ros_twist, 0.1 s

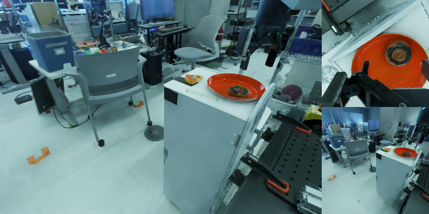R 449 -14 102, 0 -2 -100, 46 89 -2, 80. Camera 305 466 264, 62 -54 -57, -66 -75 -1

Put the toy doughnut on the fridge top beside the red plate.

twist: {linear: {x: 0.003, y: 0.002, z: -0.019}, angular: {x: 0.01, y: -0.02, z: -0.04}}
gripper: {position: 0.080}
